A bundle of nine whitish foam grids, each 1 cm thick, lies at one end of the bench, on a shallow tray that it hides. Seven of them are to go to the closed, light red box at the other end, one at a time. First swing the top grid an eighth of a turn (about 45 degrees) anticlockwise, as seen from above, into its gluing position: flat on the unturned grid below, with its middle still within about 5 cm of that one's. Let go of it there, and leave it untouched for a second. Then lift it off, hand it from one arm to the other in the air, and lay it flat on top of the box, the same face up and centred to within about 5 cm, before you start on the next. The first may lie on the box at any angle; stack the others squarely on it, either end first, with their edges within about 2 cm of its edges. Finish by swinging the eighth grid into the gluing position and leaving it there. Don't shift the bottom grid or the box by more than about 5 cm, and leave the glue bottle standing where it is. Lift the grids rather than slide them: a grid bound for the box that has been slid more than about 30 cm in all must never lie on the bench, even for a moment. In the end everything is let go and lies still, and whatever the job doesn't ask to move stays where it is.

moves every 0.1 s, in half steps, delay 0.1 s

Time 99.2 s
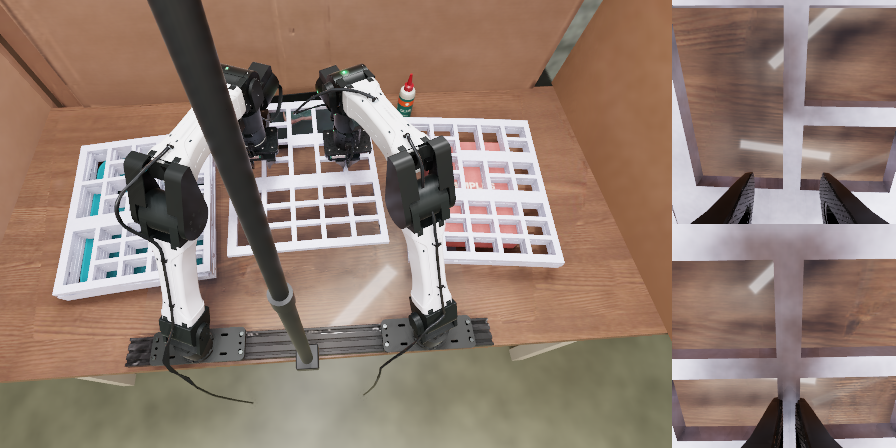C562 R501687389500600505600500509009 L450680385499600505600501508035

R519500500 L485478505
R548500498500502500492 L458490500502498499500
R571498499 L432492494
R586496498502504499492 L411494488
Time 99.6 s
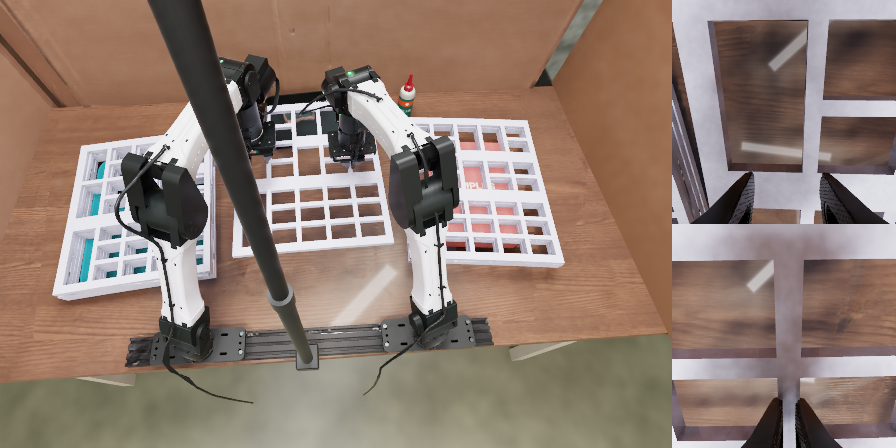C562 R507687388500600504600499508009 L446679385498600503600502508035

R586498498 L408484485
R581502495 L412478484508500497500
R583506495500498500492 L416480483508502497500
R583506495 L416486483505502496500
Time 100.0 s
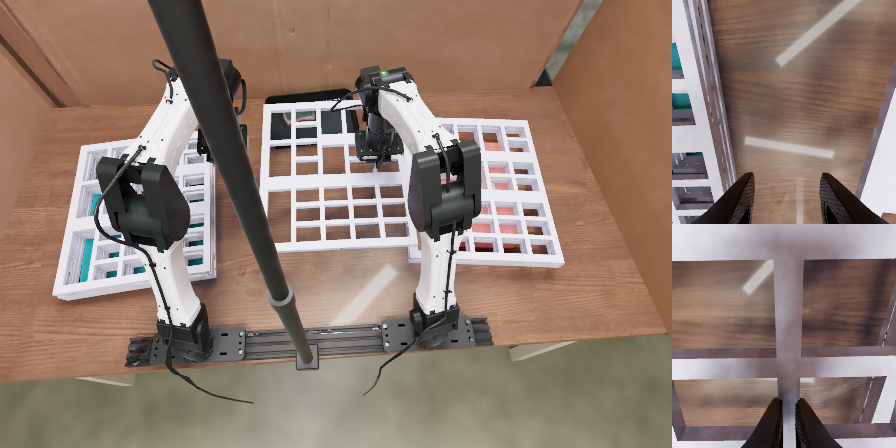C562 R520687388501600505600499505009 L433679384497600503599502511035

R583506495501498502492 L416492483
R581506495 L418498482505502496500
R580508493499498503492 L419500481505504496500
R578508494 L419502481505504496500
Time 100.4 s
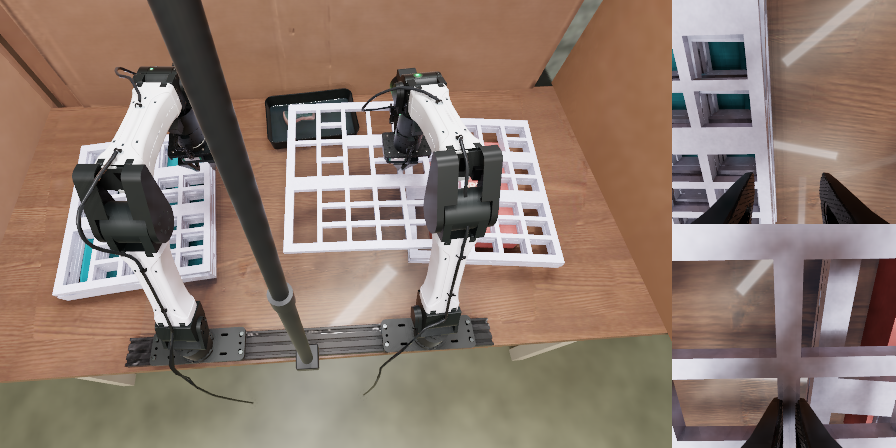C562 R536688388502600505600498503009 L418680382497600503599503512035

R576510495 L419504481505504496500
R576510495501496504492 L421508481505504496500
R575510495 L423510480507504495500
R547506496 L452502485507504495500
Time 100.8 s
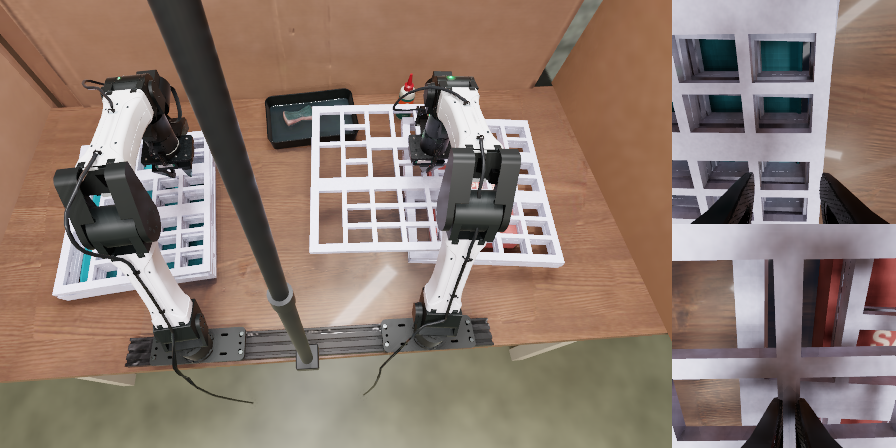C562 R550690387502600504600498501009 L403684379496600502599503513035

R546506497501496504492 L452502485507504495500
R554508496 L445506487507504495500
R541508496 L457504487507502495500
R549512496499498504492 L451510485505502496500
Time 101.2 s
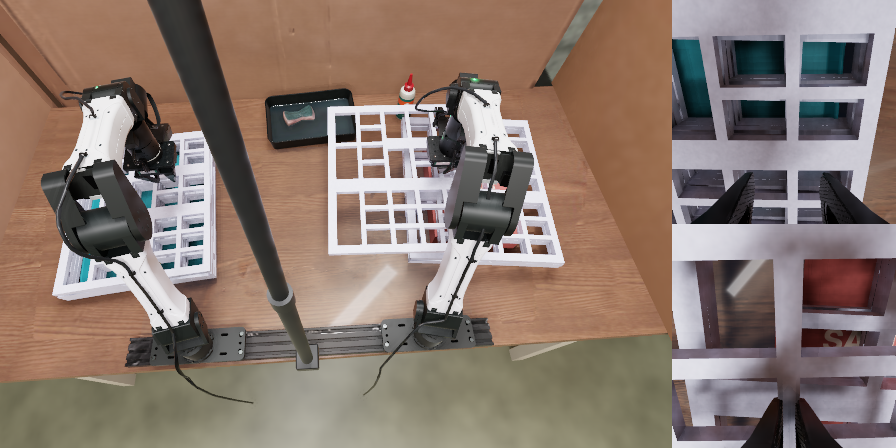C562 R562690386502600505600498500009 L391686377496600503599503513035

R556514498 L444516485504502494500
R542514500 L456514488504502494500
R551518501498500505492 L449522486
R560520507 L445532487500502494500
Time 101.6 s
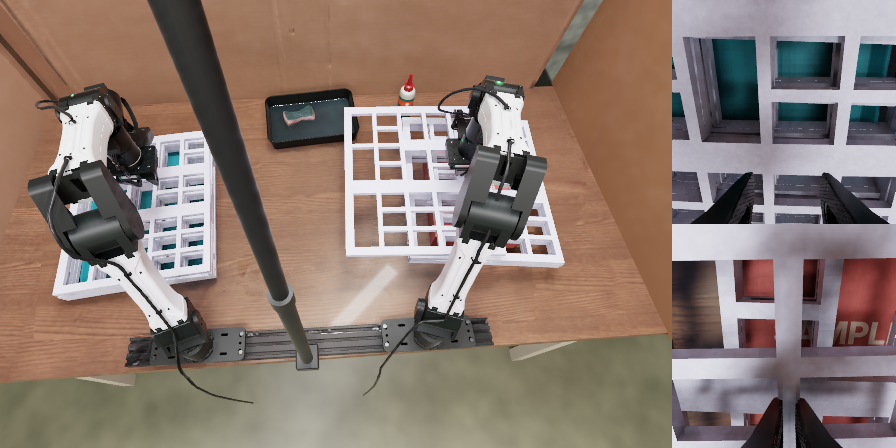C562 R570690384502600506600498500009 L383687376496600505599504514035

R546520510 L458530489500502494500
R554518509 L451530487500500494500
R561516511499498504492 L444528490502502493500
R547516513 L454524490502500493500
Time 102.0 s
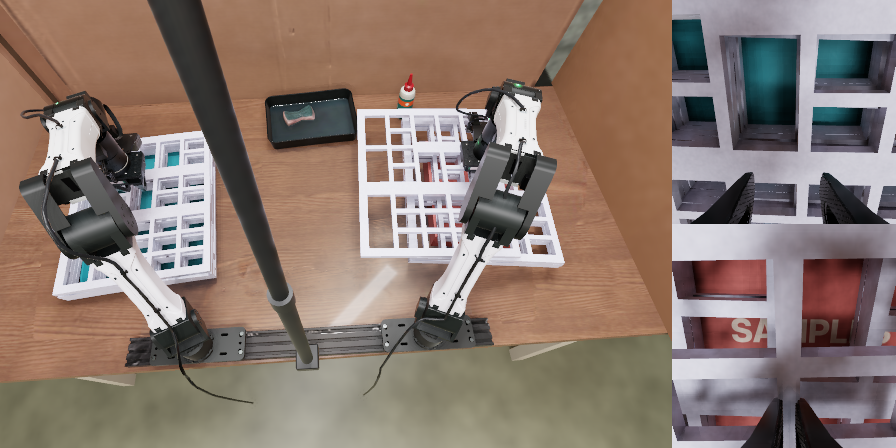C562 R580691384502600506600498499009 L374691374496600504599503514035

R555518506 L445522494
R561518506498500505492 L437514501508502497500
R577518507498500507492 L420512502508500497500
R582520504498500507492 L415512498508500497500
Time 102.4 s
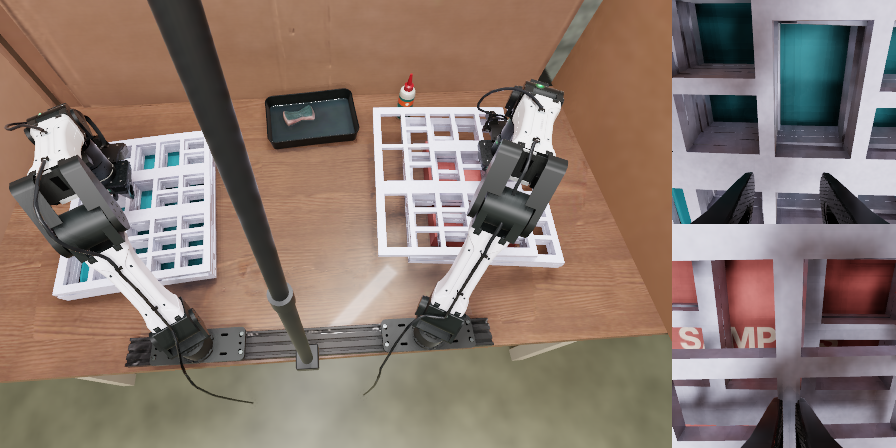C562 R590692385502600507600498498009 L365695371497600502599502515035

R553520505498498507492 L444506502508502497500
R542518507498496507492 L452502502508502497500
R539516508498498507492 L455498505508502497500
R541516509500498506492 L450498502508502497500
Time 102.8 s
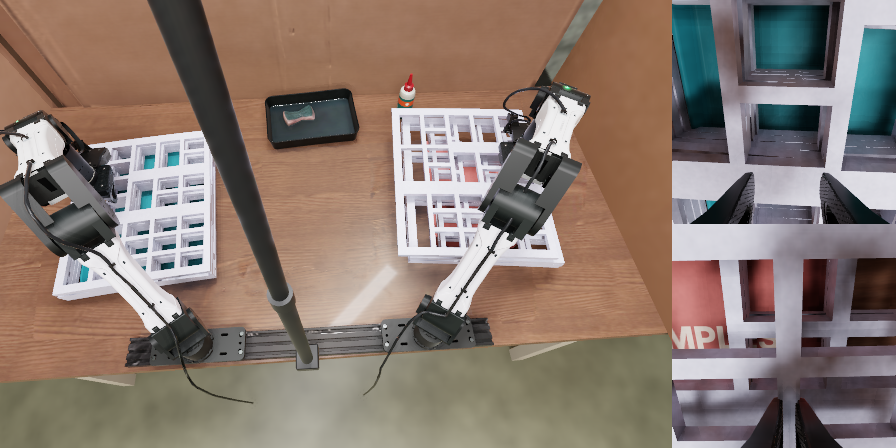C562 R602692384503600506600498497009 L353697371496600503599503515035

R534518505498500507492 L461500499505500496500
R525522506498498507492 L471498502505500496500
R520526508498498507492 L476496504505500496500
R515528506498500507492 L480496505507500495500
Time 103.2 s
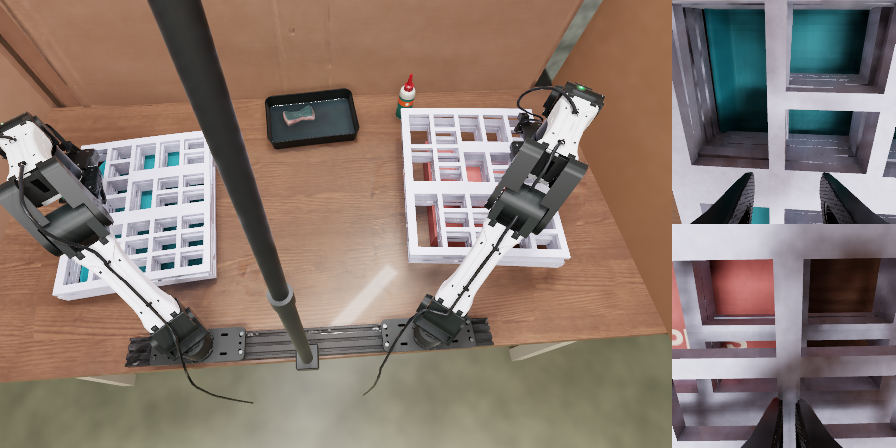C562 R607693384503600506600497497009 L348698370497600503599503515035

R508530506498500507492 L486496503507500495500
R502532506498500507492 L492498503507500495500
R500536506499500509492 L496496506507500495500
R499542504499500509492 L496498506505498496500
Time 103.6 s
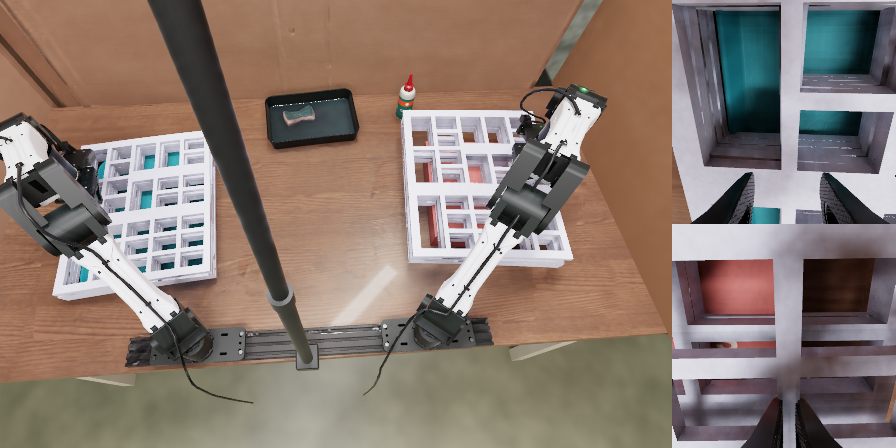C562 R608693384503600507600497497009 L347698369497600503599503514035

R497550503497500510492 L496496506505498496500
R493548498495500510492 L497498503
R493542498495500510492
R493536498495502510492
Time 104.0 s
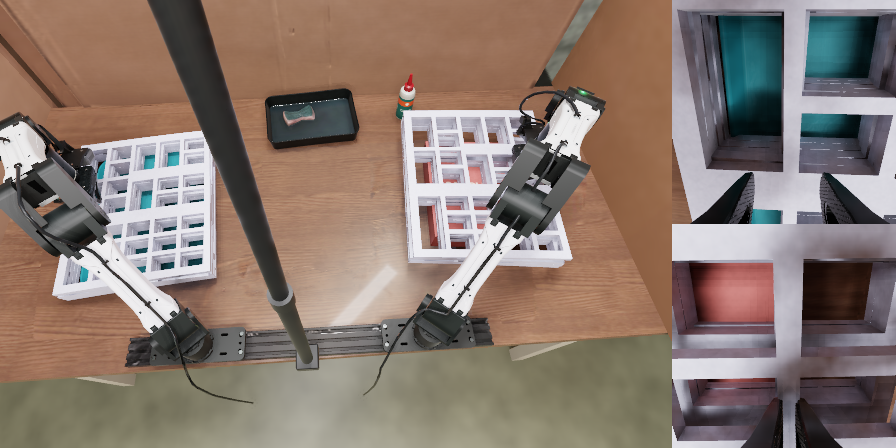C562 R609695384503600507600497497009 L346697370498600505599501515035

R494534500495502510492
R494534500495502510492
R494534500495502510492
R496528499496502508492
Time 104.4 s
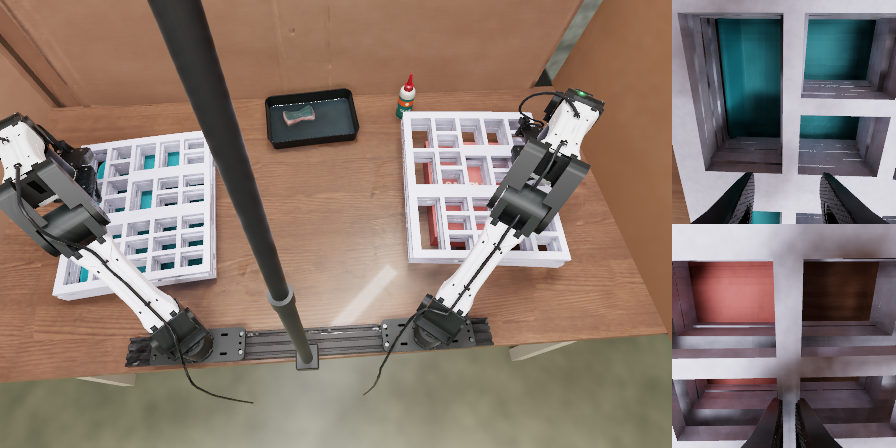C562 R608697384502600506600499498009 L346697370499600506599500515035

R496514501
R498504501
R498504501
R498504501
R498504501
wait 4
R498502501500500500531
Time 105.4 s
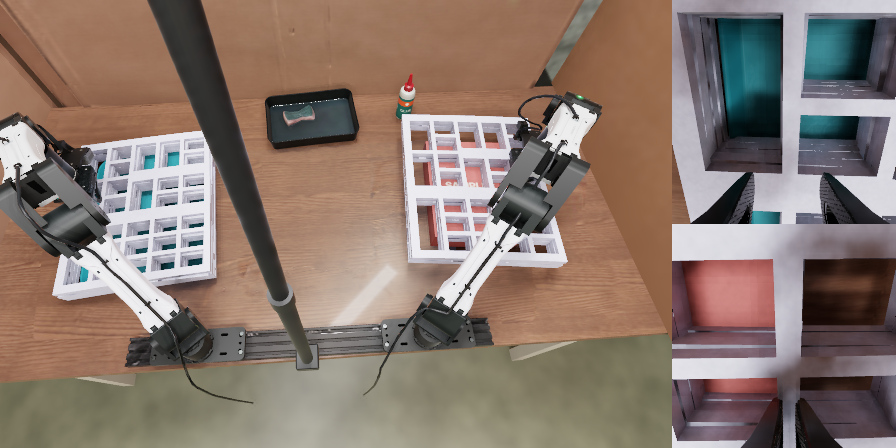C562 R608699384499600505600501497009 L346697370499600506599500515035

R498500501500500500531
R499500498500500500520
hold
R503498497
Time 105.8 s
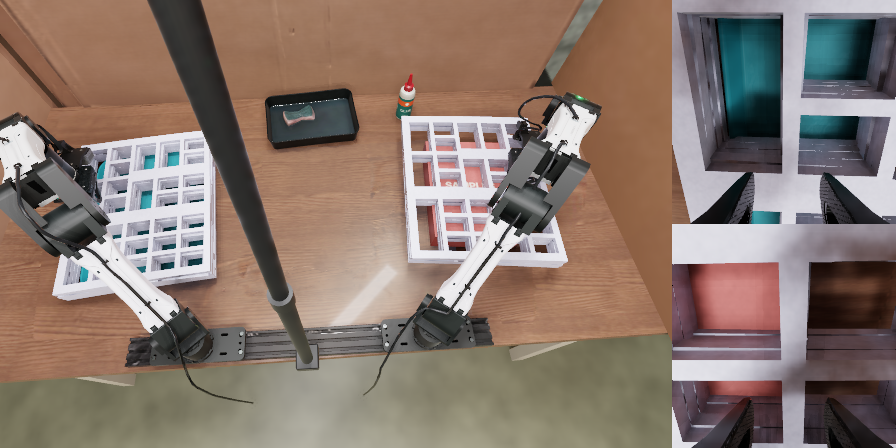C562 R607700384498600506600503497038 L346697370499600506599500515035

R504496499
R504484499 L501514504
R504474499 L504524505
R504466501 L506532504
R508466506 L511530501
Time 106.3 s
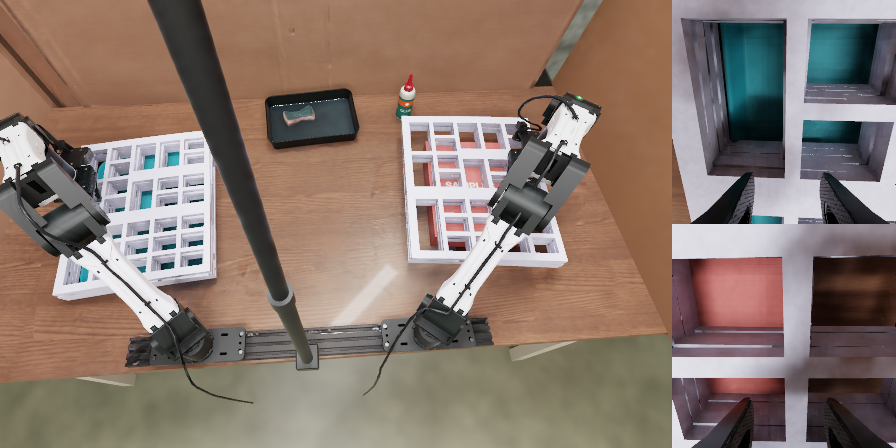C562 R607699384497600505600503497038 L345698371497600507599502515035

R511466507502500495500 L513534495
R508468504 L513534495
R508468506 L513534494
R508470504 L514534493
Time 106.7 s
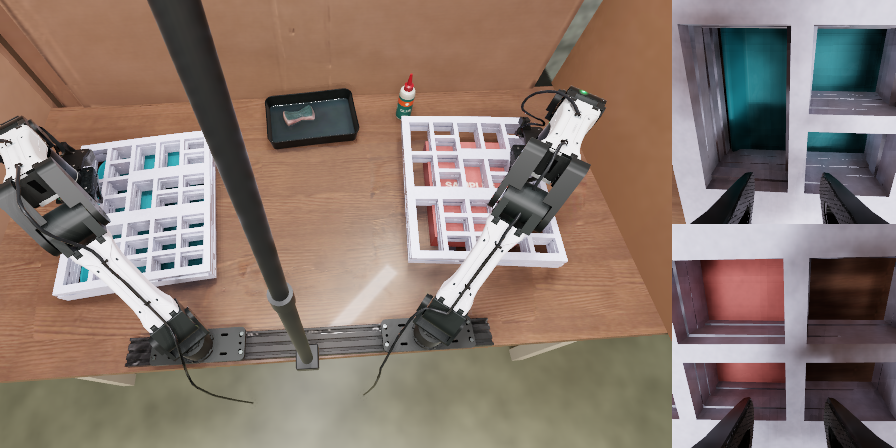C562 R607695384497600505600503497038 L345701371498600507599501515035

R508470504 L514536493
R508472504 L513532494
R510478505 L513528494
R508484504 L513522494
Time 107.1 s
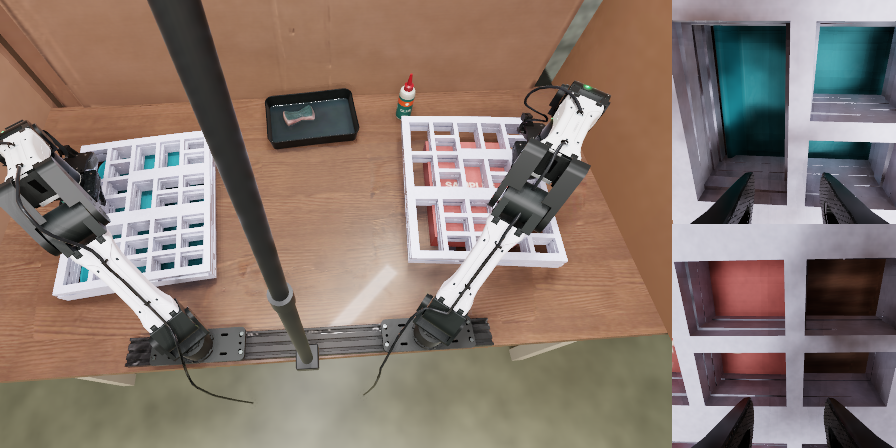C562 R607693384498600506600503497038 L345703371498600507599501515035

R507488502 L513520494
R507490502 L513518495
R507490502 L513518495
R507490502 L511512494
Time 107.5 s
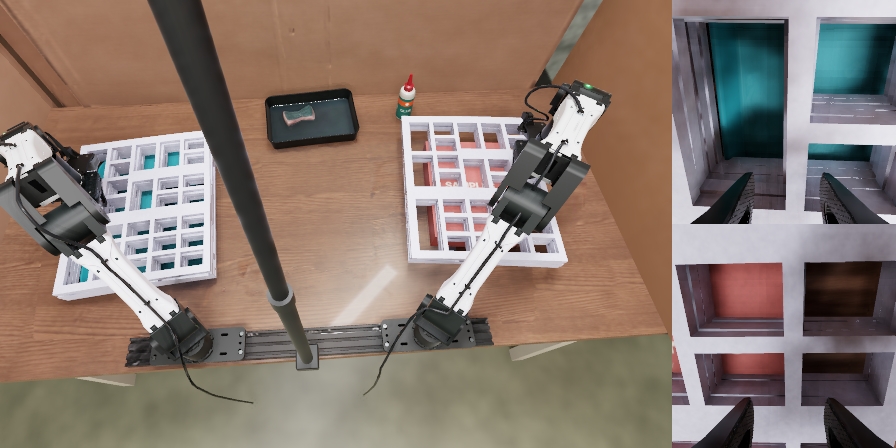C562 R607693385498600506600502497038 L346704371499600506599500515035

R506490500 L505508496
R504492501 L504502499
R502496499
hold
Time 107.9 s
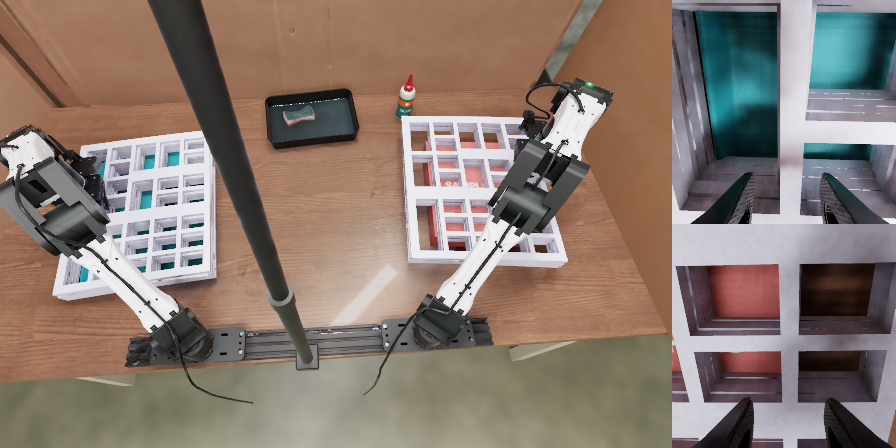C562 R608692385499600506600501497038 L346706370499600505599500515035

hold
hold
R490500501 L501498502501502502465
R481500500 L501498502501502502465
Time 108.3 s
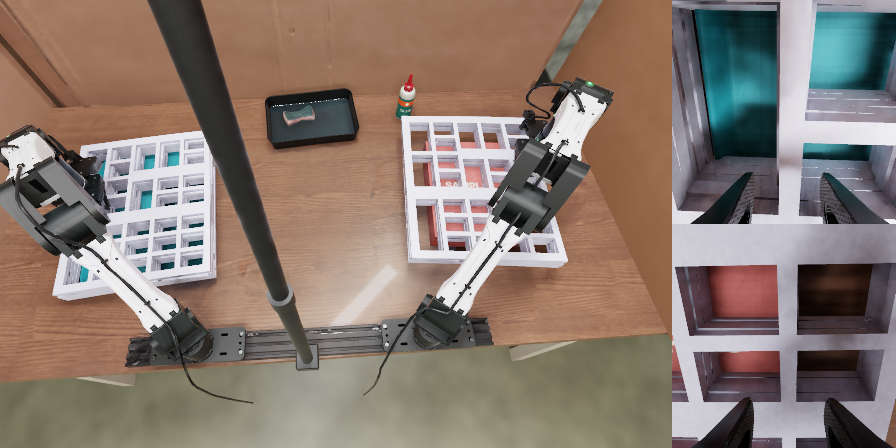C562 R608691385499600506600501497038 L347706370499600505599500516011

R449498501500498500500 L501496502500502500490
R423496499 L501496502502502499493
R403480506502494499500 L501496502502502499493
R400462509507496495500 L500496500500502500493
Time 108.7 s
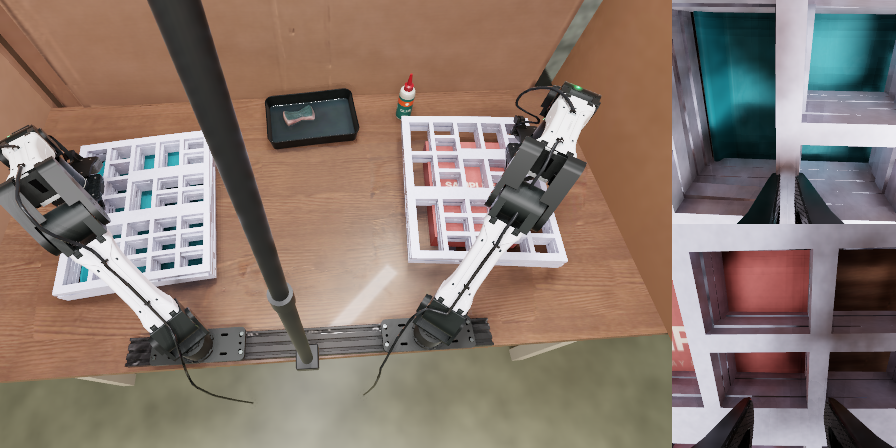C562 R600694384497600501600503498038 L347706370499600505599500516009

R403460508509498495500 L500484500
R404464504508500497500 L498472501
R435474501 L497472503
R435474501 L496468506503496503493
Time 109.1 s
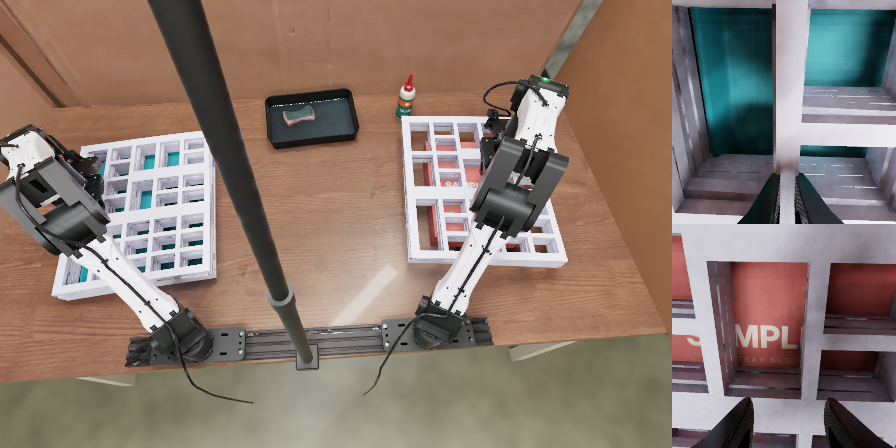C562 R586690386498600503600502500038 L347705370501600504599499516009

R426474500504500499500 L496464506506492504493
R436474499 L494464506506492504493
R428470499 L495466493506476504493
R424470494 L497466480506462506493
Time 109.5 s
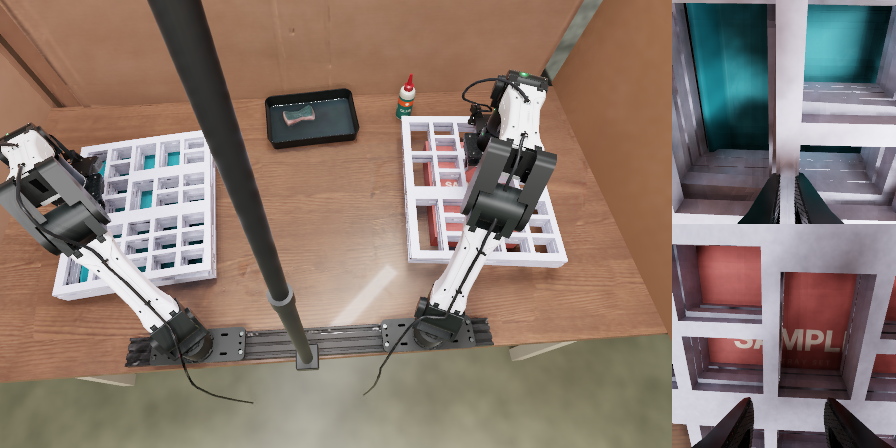C562 R577688387499600504600501501038 L348705369501600503598498518009

R436474492 L497468480504466505493
R430472493504498499500 L500470475504460505493
R423472491 L500476470504454505493
R435476489 L499478473504462505493
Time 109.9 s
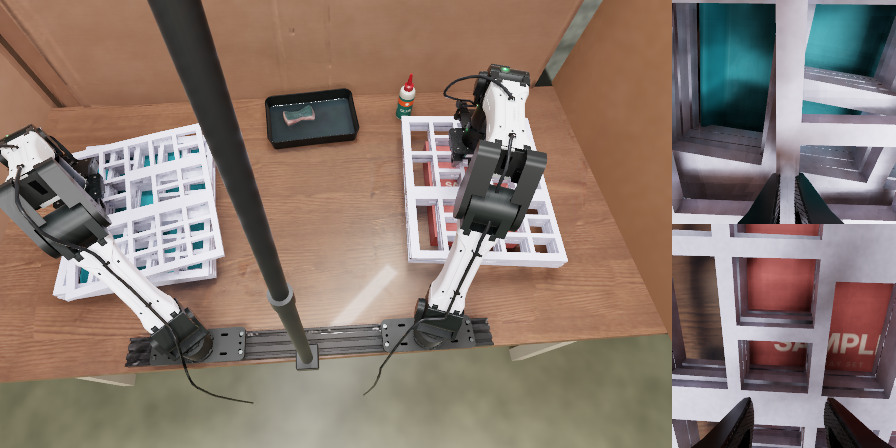C562 R567686389499600505600501502038 L351704366501600502594499534009

R431474490 L498474471506456506493
R426472488502500499500 L499476466506450506493
R439476489 L497476472504460505493
R432472492 L499476473504456505493
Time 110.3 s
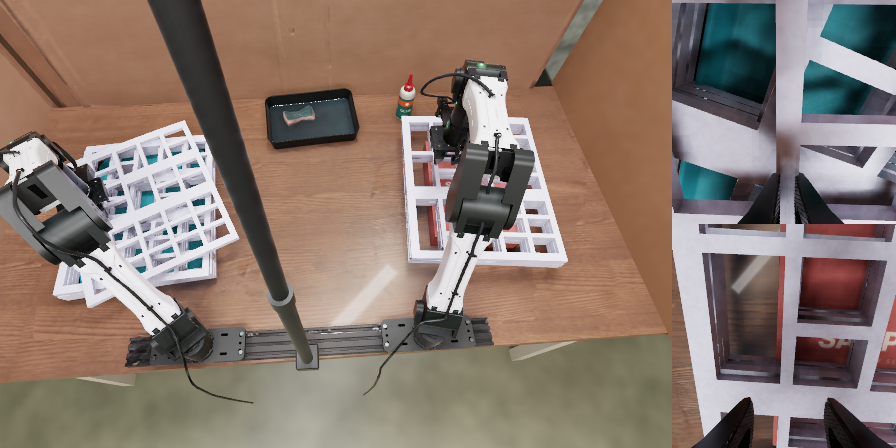C562 R558684389499600504600501504038 L352703362499600502587499549009

R428468493 L504480469504450505493
R441468495506500500500 L501480472504460505493
R435464501508500499500 L502482474506456506493
R429460503511500501500 L504490473506450506493
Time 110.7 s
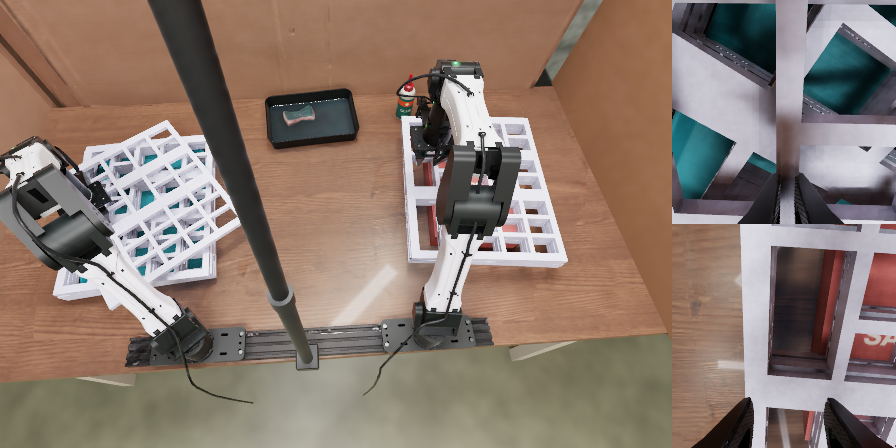C562 R547684388499600501600501504038 L355703359498600502575500566009

R411460505511498501500 L507498472503454503493
R403466502509498501500 L501502478503460503493
R408472502506500500500 L495504487504472505493
R410480502 L494504487501482504493
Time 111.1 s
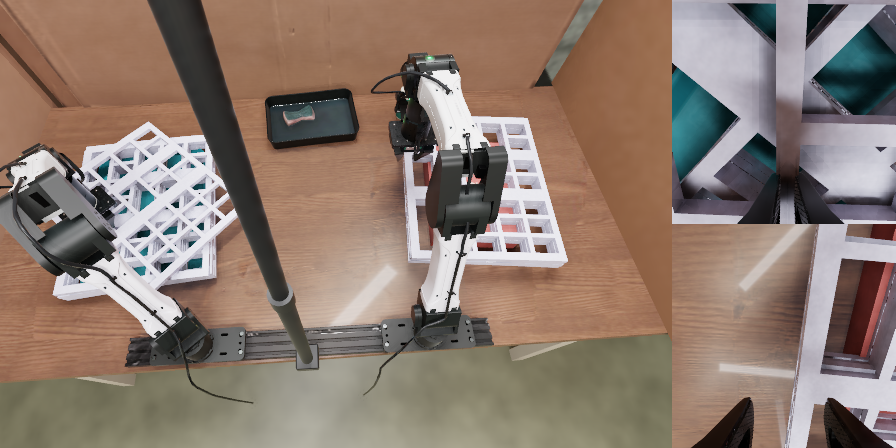C562 R533679389499600505600501508038 L357705356497600503563500578009

R410490503 L492500488501488504493
R410500503500502500500 L492496488501490502493
R410502503 L494496487499490503533
R417500503 L494494487499492503533
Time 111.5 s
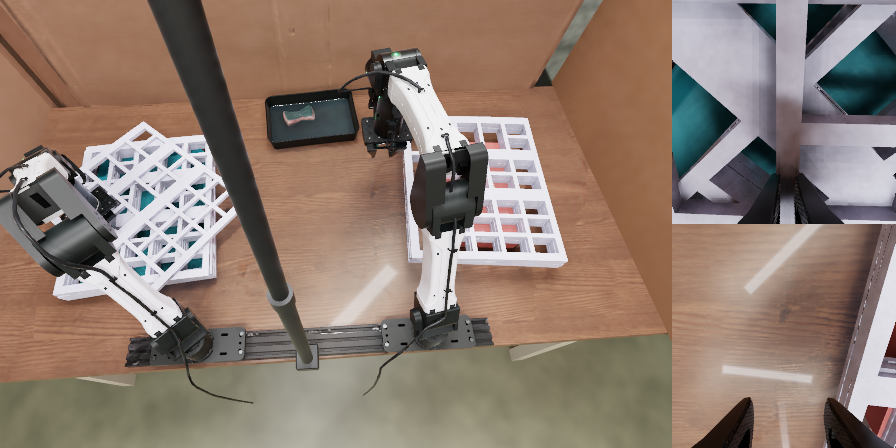C562 R518678390499600505600501509038 L357706356497600503561500579020

R439498502502502499500 L492494488499492503520
R449498501 L492494490501494502500
R456498500 L493494492
R456500500 L493494492
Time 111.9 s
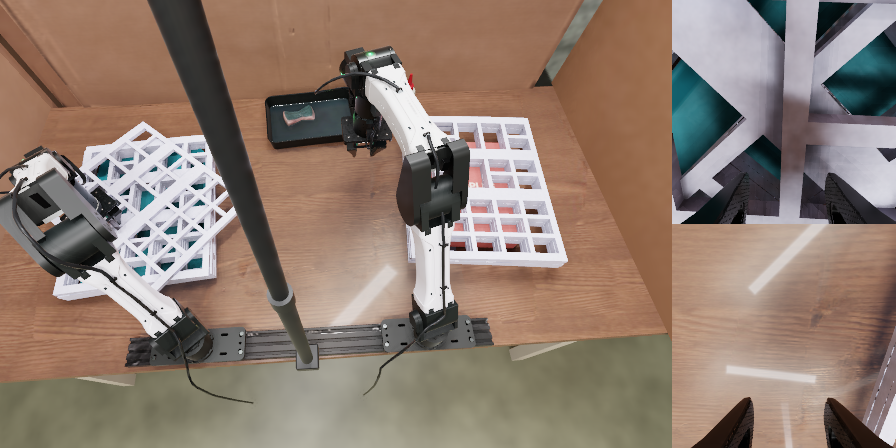C562 R510678390499600505600501508038 L356706355496600503560500580040

R459502497501498497500 L496494495
R465500497 L498494501
R476498498 L499496503
R478500499
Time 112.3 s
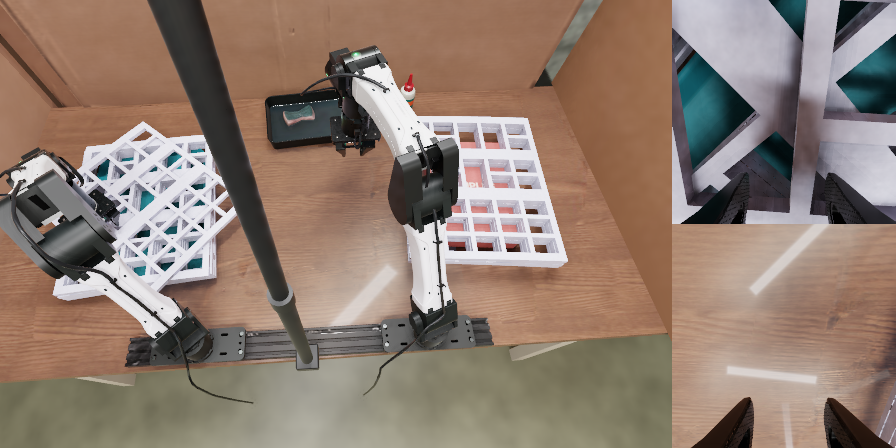C562 R504678391499600506600500508038 L356706354496600502559501581040

R480500498
R476500498
R478500497
R482500496 L500500506
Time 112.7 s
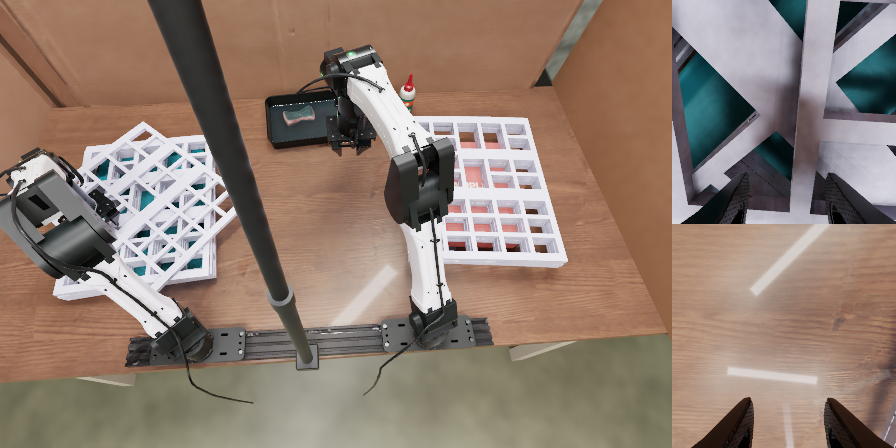C562 R502678391499600506600500508038 L356706354496600502559501581040

R488500496 L499502511
R490500497 L499502509
R490500497 L499502509
R490500497 L498502507
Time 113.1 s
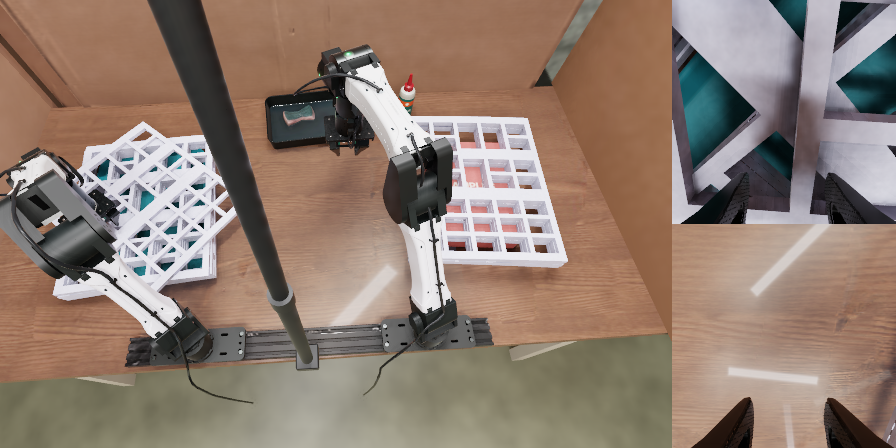C562 R501678391499600506600500508038 L356706354496600502558501581040

R492502496 L498502507
R495500498 L498502507
L499502509
L498502507
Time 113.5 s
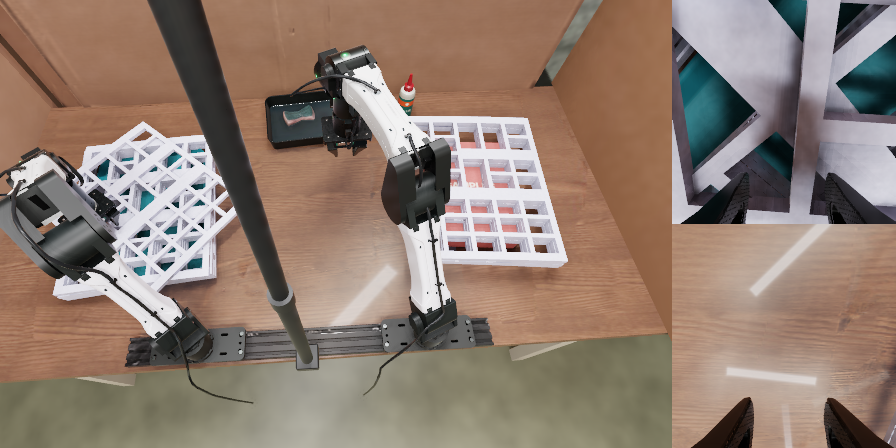C562 R500678391500600506600499509038 L356706354495600503558501581040

L498502505
L498502505
L498502505
L498502505
L498502505
L499502503
L501504502
L502504499
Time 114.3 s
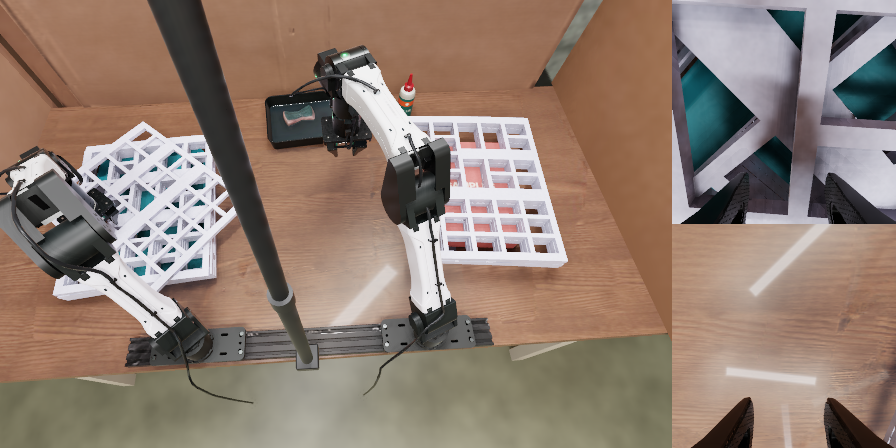C562 R500678391500600506600499509038 L355705355495600503558500581040

hold
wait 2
L504500505500506500495
L506500511500510500495
L506500513500512500500
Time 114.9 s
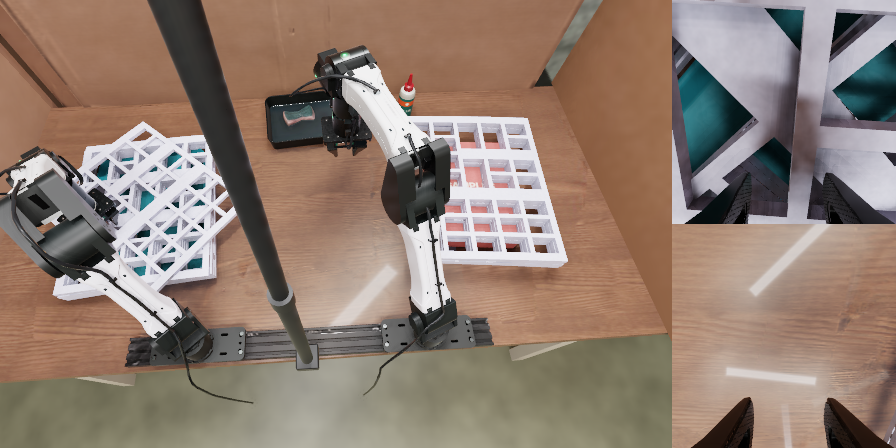C562 R500678391500600506600499509039 L355706355495600503558501581037

L503500509500510500500
L501500504500508500500
L501498502500506500500
hold
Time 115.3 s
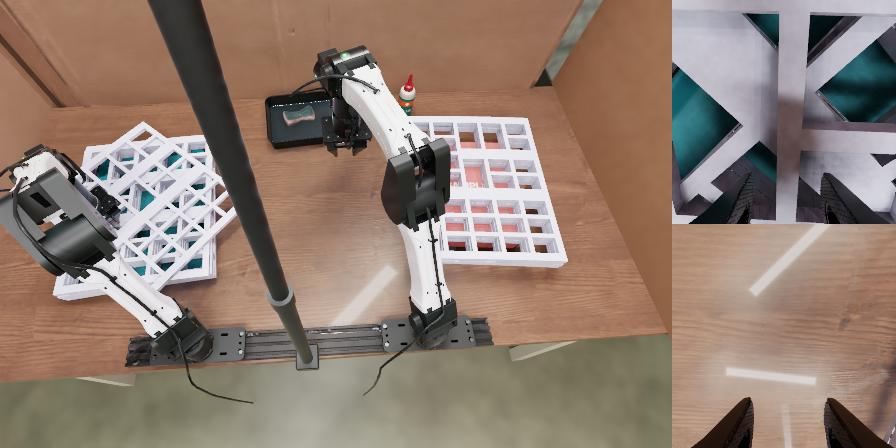C562 R500678391500600506600499509039 L356706357495600503561501580036

L500498500500504500465
L500498500500504500465
L500500500500504500490
L502500499500502500493
